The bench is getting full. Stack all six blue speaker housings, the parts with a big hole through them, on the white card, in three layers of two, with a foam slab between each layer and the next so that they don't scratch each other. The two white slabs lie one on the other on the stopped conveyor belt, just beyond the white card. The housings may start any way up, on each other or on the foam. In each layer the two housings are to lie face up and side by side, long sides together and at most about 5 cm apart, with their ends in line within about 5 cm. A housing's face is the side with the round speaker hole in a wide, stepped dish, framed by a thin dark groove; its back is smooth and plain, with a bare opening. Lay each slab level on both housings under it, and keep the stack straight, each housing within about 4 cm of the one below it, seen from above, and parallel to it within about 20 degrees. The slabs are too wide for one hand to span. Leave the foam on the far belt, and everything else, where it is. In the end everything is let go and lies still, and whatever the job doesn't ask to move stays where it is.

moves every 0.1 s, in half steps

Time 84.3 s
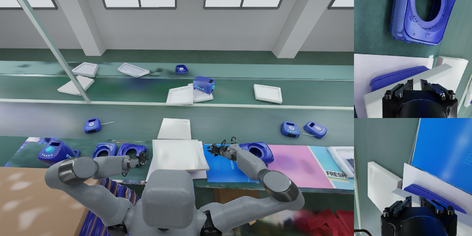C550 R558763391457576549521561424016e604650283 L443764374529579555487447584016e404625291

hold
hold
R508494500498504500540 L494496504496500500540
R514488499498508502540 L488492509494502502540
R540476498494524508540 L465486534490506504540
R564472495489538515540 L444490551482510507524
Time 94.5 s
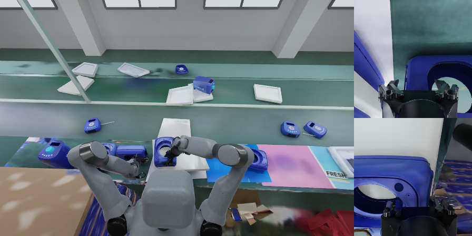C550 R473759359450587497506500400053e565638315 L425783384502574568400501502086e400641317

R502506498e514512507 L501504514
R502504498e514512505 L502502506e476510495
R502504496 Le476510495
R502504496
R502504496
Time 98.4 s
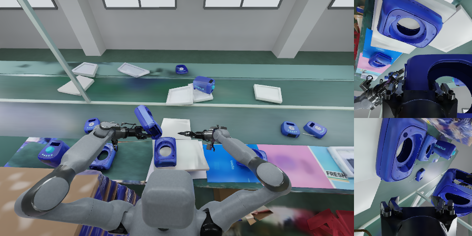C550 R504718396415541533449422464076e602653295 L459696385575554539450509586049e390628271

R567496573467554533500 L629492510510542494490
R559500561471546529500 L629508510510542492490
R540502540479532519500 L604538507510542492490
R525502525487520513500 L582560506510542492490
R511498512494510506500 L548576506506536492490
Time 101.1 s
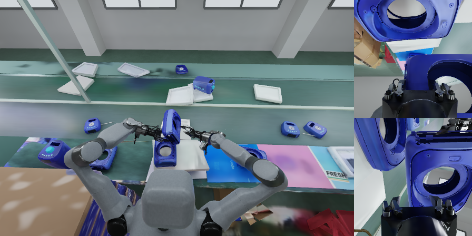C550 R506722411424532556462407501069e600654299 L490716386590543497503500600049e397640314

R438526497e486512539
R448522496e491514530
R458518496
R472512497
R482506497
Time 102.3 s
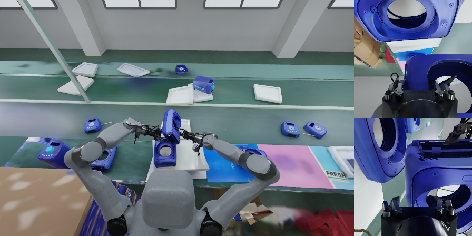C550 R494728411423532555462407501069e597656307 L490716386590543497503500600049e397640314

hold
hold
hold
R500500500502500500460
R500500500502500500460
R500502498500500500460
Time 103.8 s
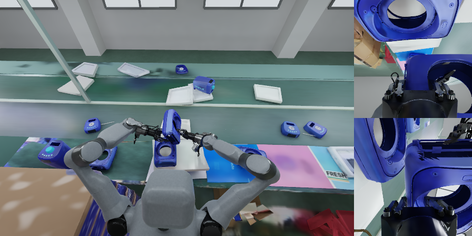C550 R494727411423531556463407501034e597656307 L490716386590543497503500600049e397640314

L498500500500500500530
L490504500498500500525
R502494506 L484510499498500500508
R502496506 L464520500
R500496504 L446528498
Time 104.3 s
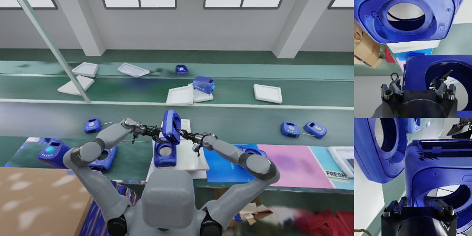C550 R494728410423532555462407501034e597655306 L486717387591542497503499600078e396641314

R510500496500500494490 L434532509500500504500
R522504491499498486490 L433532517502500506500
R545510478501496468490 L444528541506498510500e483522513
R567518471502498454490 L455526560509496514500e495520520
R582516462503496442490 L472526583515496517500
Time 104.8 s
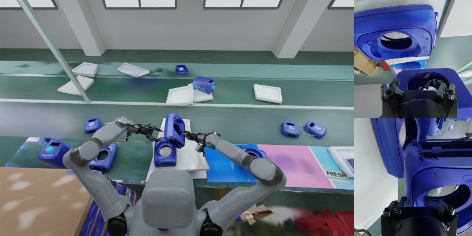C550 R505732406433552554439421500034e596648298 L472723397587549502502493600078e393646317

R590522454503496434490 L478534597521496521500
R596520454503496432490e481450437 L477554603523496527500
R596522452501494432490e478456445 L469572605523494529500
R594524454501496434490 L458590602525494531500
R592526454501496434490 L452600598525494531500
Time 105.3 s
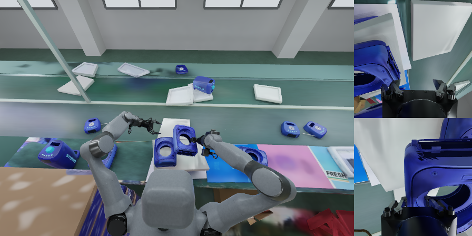C550 R530738394473581553404471496034e589635285 L465738423573565519501471596078e404650328

R574536459502496446490 L450602592523494529500
R561544467500496456490e468478501 L450602588521494529500e524548545
R537552478499498470490 L450604586521494529500e518554543
R517552487499500484490 L456598588523494527500
R504542492500500492490 L458600588523496529500
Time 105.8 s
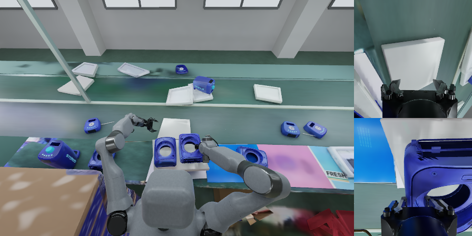C550 R540749388495585553400499494034e581630286 L454761448554574539506450587078e412661339

R502530496 L454604586523496529500
R502514500 L455594576519496527500e516572537
R502504500 L459586564515496523500e505570530
L476554549513496513500
L483540529508498510500
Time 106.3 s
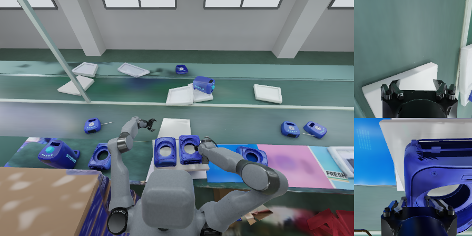C550 R540752388496585552400499494034e580631289 L446779465539575553513439578078e417675347

L491522512502498506500
L492514500e490510500
L496508496e490504498
L498504496
L498508494
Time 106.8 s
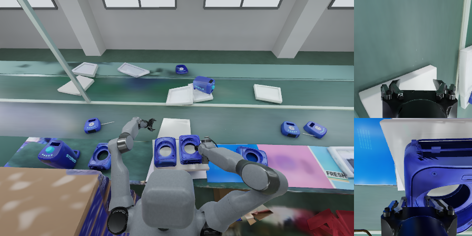C550 R540751388497585553400500494034e580631289 L445780466538575554513438577078e417677348

L496508494
L498506496
L498506496
hold
hold
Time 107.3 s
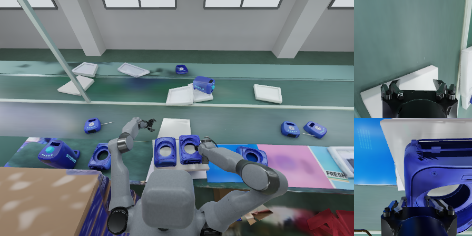C550 R540751388497585553400500494034e580631289 L445781466537576553514439578078e417677348

hold
hold
R500506500 L500500500500500500460
R500512500 L500500500500500500460
R500522500 L500500500500500500460
R500528500 L500500500500500500466e480506497
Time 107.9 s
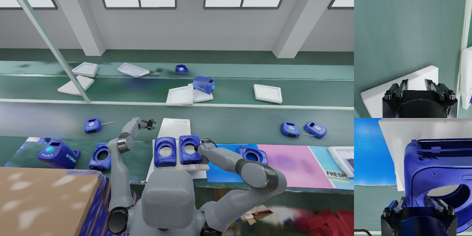C550 R540754388497585553400500494034e580632291 L444782466537576553514439578032e416677348

R500532498 L500500500500500500478e476506497
R502530496 L504496502500500498489
R502520496
R502514498
R502508498
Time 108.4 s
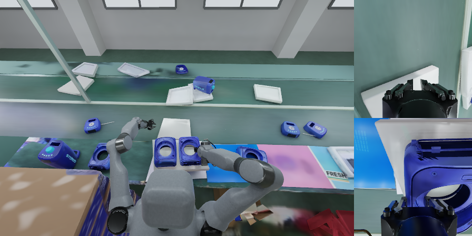C550 R540759388497585553400500494034e580633294 L445781466537576553514439578016e414678348

R502504498 Le484504497
R502504498 Le486504497
R502504498
R502504498
R502502498
hold
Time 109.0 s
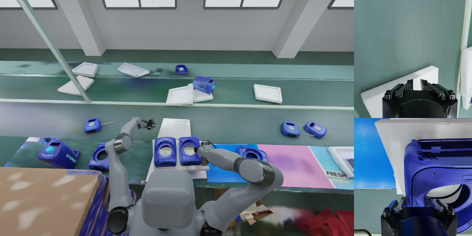C550 R540759388497585553400500494034e580633294 L444781466537576553514439578016e413679347

hold
hold
hold
hold
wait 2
R502500498500500500526
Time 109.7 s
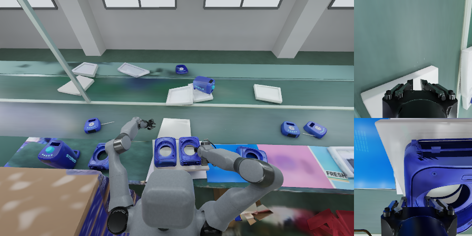C550 R540759388497585553400500494035e580633294 L444781466537576553514439578016e413679347

R502500498500500500526
R500492500500500500522
R498482502500500500507
R498460504
R496442506
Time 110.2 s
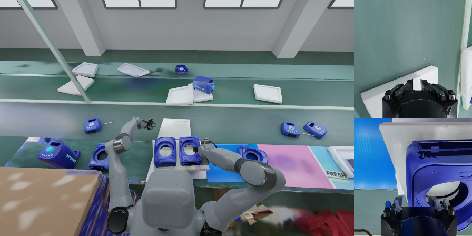C550 R541755387497586551400500494058e580632291 L444781466537576553514439578016e413679347

R497426516504496500500
R497422520506492498500
R496424544508484494500
R497434562510478492500e512508501
R500448592513468487500e515520531
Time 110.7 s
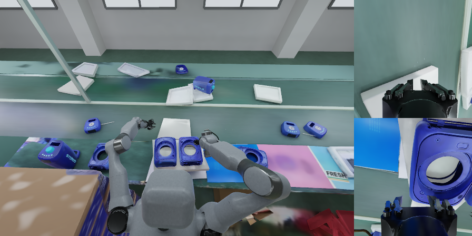C550 R541738397495583555402507479058e580631287 L444781466537576553514439578016e413679347

R497462606513460485500
R499476620513458481500
R500482630515454479500
R500504626515452479500
R501516620517452479500
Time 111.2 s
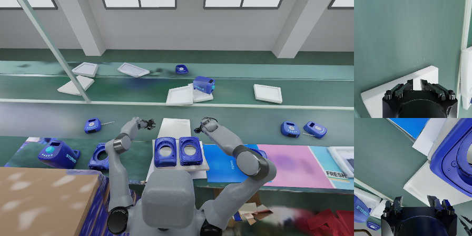C550 R540736426484578561423529443058e579638304 L444781466537576553514439578016e413679347

R503548602515452479500
R502568592515452479500
R505598576513452477500
R505610566515450477500
R505620558513450477500
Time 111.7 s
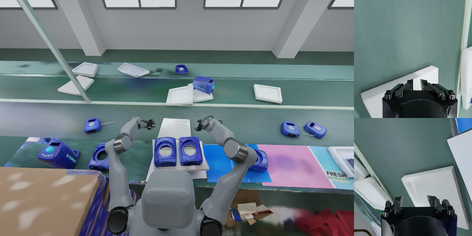C550 R539756447471573561463551422058e574653324 L444781466537576553514439578016e413679347

R506624554513452477500
R504610550513458479500
R506598544511462481500
R503564532507474488500
R505540524506484492500
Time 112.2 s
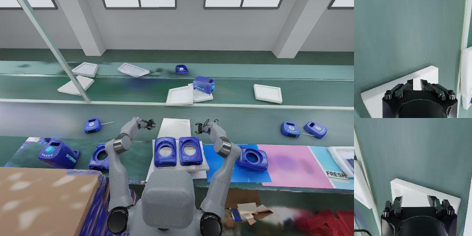C550 R540780456463574557497560420058e568672339 L444781466537576553514439578016e413679347

R503514514504492496500
R500504504e508512502
Re510504498
hold
hold
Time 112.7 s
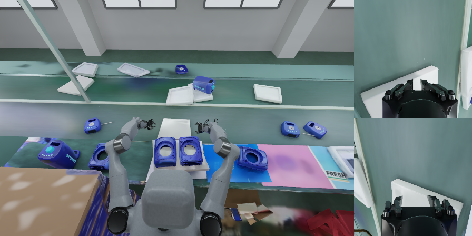C550 R540781458463573557501562421058e568675340 L444781466537576553514439578016e413679347

hold
R498510500500500502460 L502508502
R496518504500500502460 L504516504
R496536510500500500466 L508536508
R493546516500500500485 L513550513
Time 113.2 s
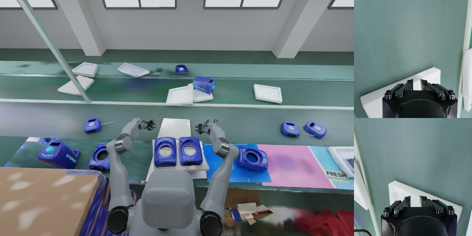C550 R540786459462573557501561421018e568679341 L445786467537576553514439578016e414683349

R485556517500500500495 L517562515
R485560519 L519564515
R481548517e493552512 L521552513e508558510
R479538515e496544508 L523540511502502498500e506548508
R477518513 L528520509
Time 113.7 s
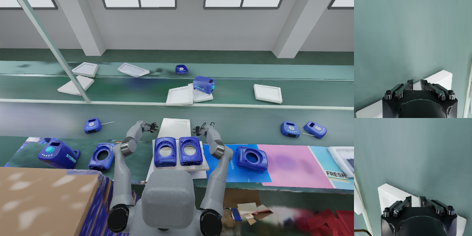C550 R536799462462574556500561421016e565691345 L449799470537576553514439578016e417696351

R476510509 L530512503
R470500507 L532500501
R474498505 L528498499
R482498503 L522498499
R486498503 L518498499
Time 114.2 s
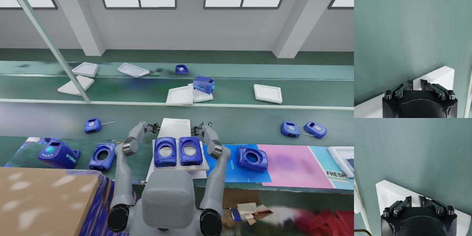C550 R531800463463574557501561421016e563692346 L453800470537576553514439578016e419696352

R490496502 L512498499
R492496502e506502498 L512498499e492504498
R492492502e510500498 L510492500e490500498
R492488500 L512488497
R494474500 L510476496
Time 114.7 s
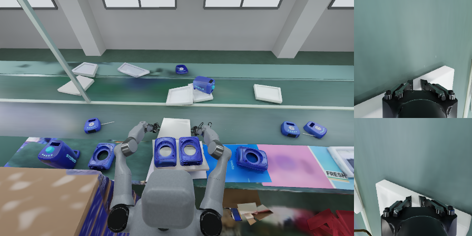C550 R531799462463574556500561421016e564691345 L454799470537576553514439578016e417695351

R494458500 L510462496
R494434500 L510438496
R494422496 L510424492
R494402494 L511404487
R494392490502498502500 L511394483500500498500
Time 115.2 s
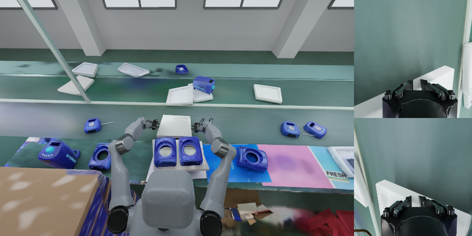C550 R531785461463574556501561421016e566681342 L454785468537576553514439578016e415684349

R494382490 L511384483
R495380486500496502500 L511380481500500500500
R495378486 L513378479502498500500
R495378486 L513380477
R495388478502498500500 L513390467
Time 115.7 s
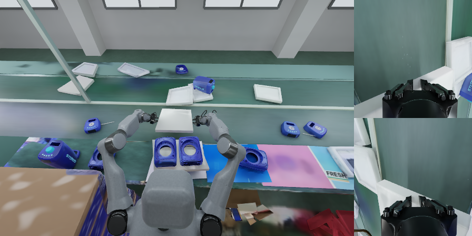C550 R532756458462574556502561420016e570664334 L454756464535576554513439578016e411664341

R495394472 L512396461500500498500
R496412458502496502500 L516412447
R498424448 L517424437500500498500e491426440
R501448428500496500500 L518448417500498498500e491424432
R498460416500494500500 L516462407
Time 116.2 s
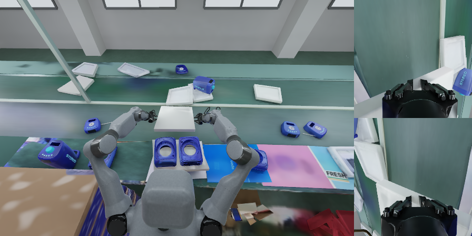C550 R533735445461573556503562421016e577649319 L455735449534576555510438578016e407645325

R500476402500494500500 L517480389500500500500
R501486396 L519486381500498500500
R501494388500494500500 L518496373
R501498384500494502500 L520498369498500498500e494446410
R501498382498494502500 L518502369498498498500e502448408
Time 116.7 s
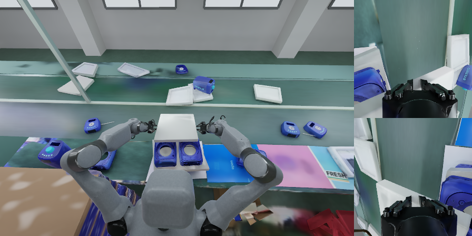C550 R536733419459573554506562421016e589641298 L458732420533576557507438578016e401632305

R499498382498494500500 L516502369
R499498388 L516504373500500500500
R499500390500494502500 L517504379
R498502402 L515504391500500500500e500476420
R498502412e521502421 L514504403e507478426
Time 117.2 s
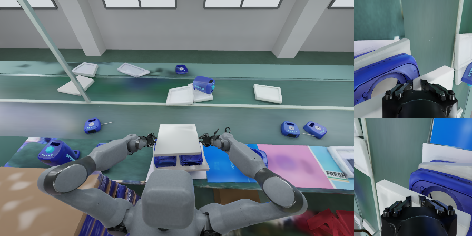C550 R538733393458574553508561421016e598641276 L461733392532576557506438578016e399625285

R495502430 L511504425
R494500446 L509504442
R494500464 L508502464
R495498476 L509500476
R493498488 L508498490
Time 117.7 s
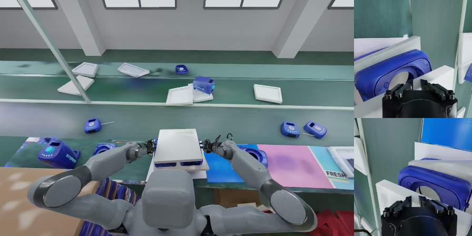C550 R539734383457574553508561421016e600641266 L461734382531576557507438579016e399624276

R492498494 L508498496
R492498496 L506498498
R492498498 L506498498
R492496498 L506498498
R492496498 L508498498
R494498498 L506498498
R494498498 L506498498
R494496498 L506498498
R494496498 L506498498
R494498498 L506498498
R494498498 L506498498
R494498498 L506498498
R494502498 L506504498
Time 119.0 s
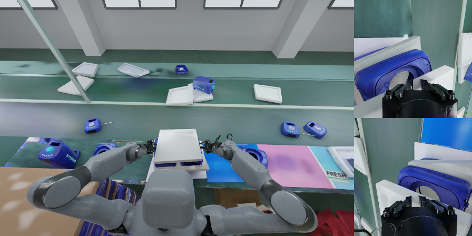C550 R539734383458573553508561421016e600642266 L461734382531576557506438578016e399624276

R494508498 L506510498
R492522496 L506522498
R492532494 L506532498
R494534494 L506534496
R494532494 L506532494
